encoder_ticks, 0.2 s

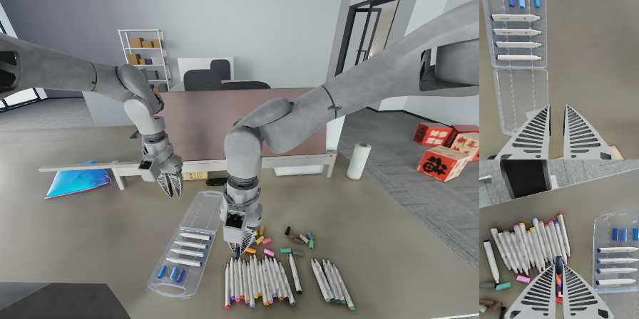R joints 24 -22 -118 -119 11 -11 60, 104 38 83, 2 6 -100, 18 98 6, 10. L joints -29 42 130 -75 36 -61 -29, 312 275 106, 13 -2 -99, 15 99 0, 25. Base. Camera -241 25 568, 87 2 -50, 1 -100 -1
2322,1802,700,696,2167,1925,2725,10,1723,2530,3528,1196,2460,1350,1720,25,0,0,2048

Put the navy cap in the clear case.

2288,1911,748,769,2195,1889,2736,6,1744,2508,3522,1218,2460,1359,1724,27,0,0,2048
